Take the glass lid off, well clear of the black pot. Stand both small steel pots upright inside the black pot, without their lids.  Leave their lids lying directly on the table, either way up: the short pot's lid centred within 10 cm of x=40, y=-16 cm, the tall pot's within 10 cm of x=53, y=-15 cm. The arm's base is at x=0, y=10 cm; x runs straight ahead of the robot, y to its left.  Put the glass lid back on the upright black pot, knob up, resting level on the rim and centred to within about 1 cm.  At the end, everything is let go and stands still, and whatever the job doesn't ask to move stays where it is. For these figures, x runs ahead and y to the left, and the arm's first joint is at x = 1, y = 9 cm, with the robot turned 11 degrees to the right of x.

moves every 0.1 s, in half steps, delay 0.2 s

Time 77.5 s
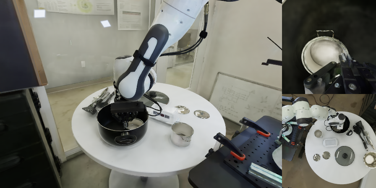C527 R483621393499600500401499487004e556474355

hold
hold
hold
R500498500500502500531
R500498500500502500531
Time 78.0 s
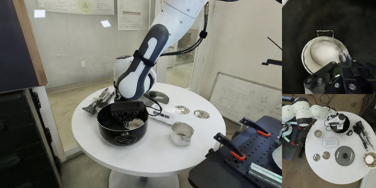C527 R483621393500600500401500487004e556474355

R500498500500502500528
R499498498500502500518
R500474497500502500509
R500450497
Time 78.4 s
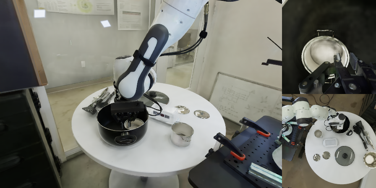C527 R483621393500600500401500487030e556473355

R503412498
R507380495
R523368491
R540370484
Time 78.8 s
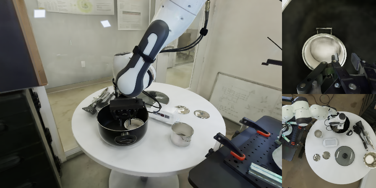C527 R481614394500600500401500488035e558469354

R567388477
R585408474
R602430472
R612446472
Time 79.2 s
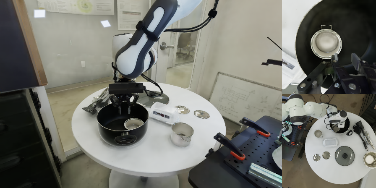C527 R485598394500600501401500488035e565459351

R618460470
R617470471
R615480472501494504500
R612488472502494506500
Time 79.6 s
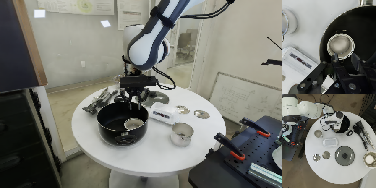C527 R499593391503600499401503490035e572450348

R611492473502494506500
R609494474503496508500
R609496477503496508500
R609496477503496508500
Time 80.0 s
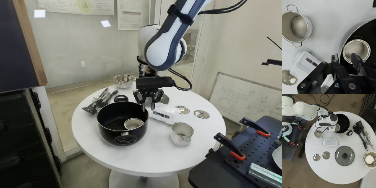C527 R514593388504600499401503489035e579444346

R607494478503494508500
R607494478503494508500
R605494479503494508500
R605494479503496508500
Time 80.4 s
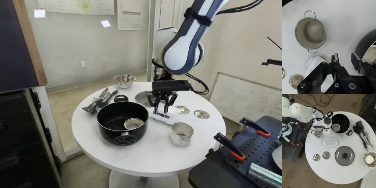C527 R526595386504600499401503490035e584441345

R604494481503496508500
R601496480503496508500
R574492484505494507500
R566492485506494508500
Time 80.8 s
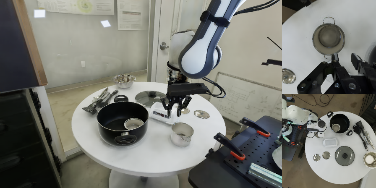C527 R543597384504600498401503490035e589438344

R560492487506494508500
R556494490503496508500
R553496492505496507500
R545496495505496507500
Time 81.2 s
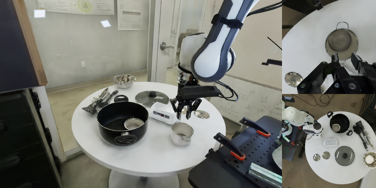C527 R550598382503600498401503489035e592437344

R537494493505496507500
R531494495505494507500
R525492497506494508500
R522494499506496508500
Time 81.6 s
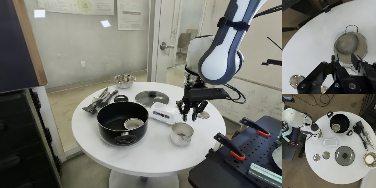C527 R557600381504600498401503489035e593437344

R522496499505496507500
R522500499505496507500
R518500502505496507500
R514498502505496507500
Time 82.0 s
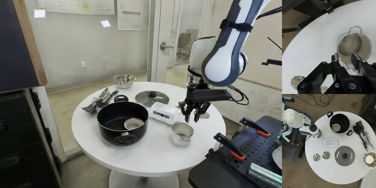C527 R559601380503600498401503489035e593437345

R511498502505494507500
R508498501503494505500
R508496501503496505500
R507496503503496505500
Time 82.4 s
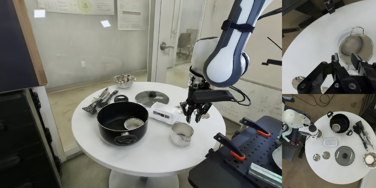C527 R560601380503600498401502489035e593437345

R506496501503496505500
R504496499
R502496499
R499496498
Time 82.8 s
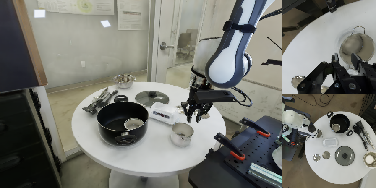C527 R561601381501600500401501488035e594437345

R497496500
R496496498
R496496498
R499496498
hold
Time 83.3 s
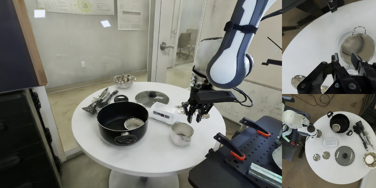C527 R561601381500600500401500487035e594437345

hold
hold
hold
hold
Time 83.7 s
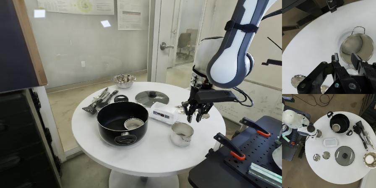C527 R561600381500600500401500487035e594437345

hold
R500520500
R500538500
R501540502
R500552503
R496556505
R493556507
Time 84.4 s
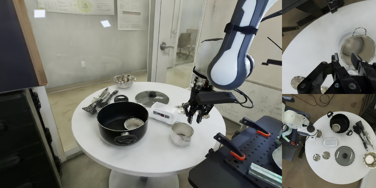C527 R562603380500600500401500487035e592438347

R493546510
R491544511
R491540511
R491540511
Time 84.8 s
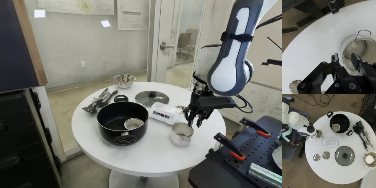C527 R562607379500600500401500487035e589441350

R491540511
R491540511
R493540510
R493536510
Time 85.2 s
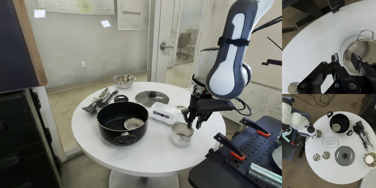C527 R562610379500600500401500487035e586443353

R493530510
R493524510
R493522510
R493520510
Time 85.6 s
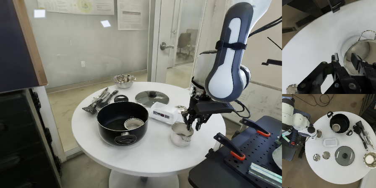C527 R562612379500600500401500487035e585445354

R493520510
R493518507
R496514505
R497508502
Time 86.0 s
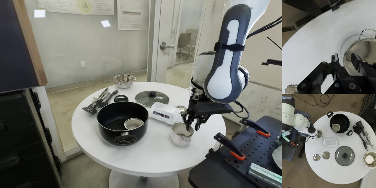C527 R561613380500600500401500487035e584446355

hold
hold
R500496500
R502494499
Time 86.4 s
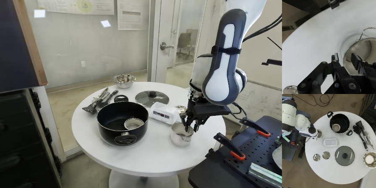C527 R561615381500600500401500487035e582448357

R502494499
R500494497
R500494497
R500494497
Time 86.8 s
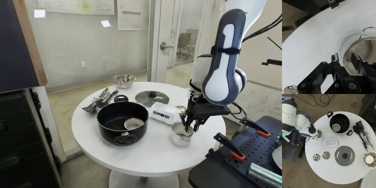C527 R561615381500600500401500487035e582448357

R502494499
R502494499
R502494499500500500465
R503496498500500500465
R503496498500500500469
R504498495500500500479
R503498498500500500489
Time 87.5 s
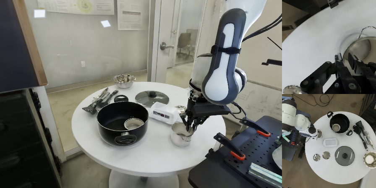C527 R560615381500600500401500487016e582448357

hold
hold
hold
hold
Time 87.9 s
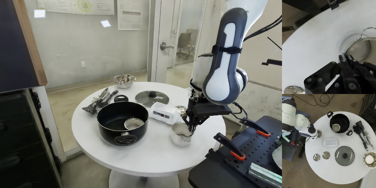C527 R561614381500600500401500487004e583446356

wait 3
R500476500
R500452500
R497416500
R498388497
R489378498
R480378497
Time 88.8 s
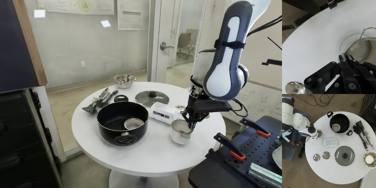C527 R560607382499600501401499488004e589442351

R468392496
R458406496
R442424497
R430436501
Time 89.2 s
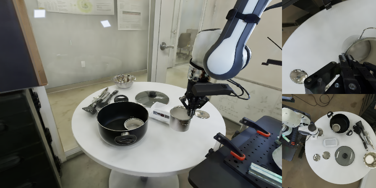C527 R555591382499600501401499487004e600433339

R417450507
R408460511
R404470514497502495496
R401478516497502495496
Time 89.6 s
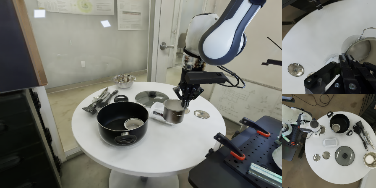C527 R545582383498600502401498486004e604431333

R397488517495502493496
R395498518495502493496
R392504517495502493496
R392508517495502493496
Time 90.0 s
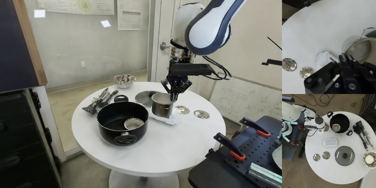C527 R532576384497600502401498486004e602431333

R393510519495502493496
R392510520495502493496
R392510520495502493496
R392508520495502493496
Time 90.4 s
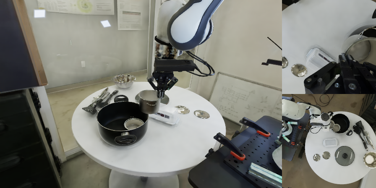C527 R518574386497600502401498486004e595434336

R392510520495502493496
R392512520495502493496
R392516520497502492496
R392520520497502492496
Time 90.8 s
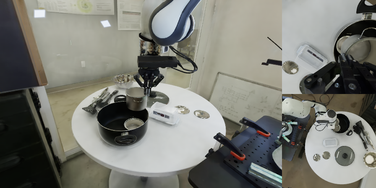C527 R504572388497600501401497486004e588437339

R418522516497502492496
R427528518497502492496
R436530516498502494496
R438528517500502493496
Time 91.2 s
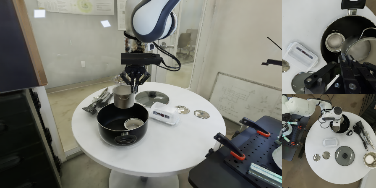C527 R492571389497600501401497486004e582441342

R443532513500502493496
R452534512499502491496
R459536512499502491496
R468536513500502493496
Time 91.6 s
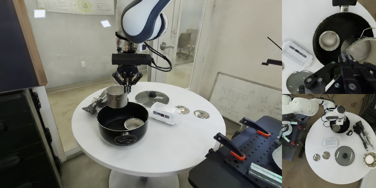C527 R485572390497600500401497487004e577445344

R474532511500502493496
R480534509500502493496
R483536507500500493496
R486538508500500493496
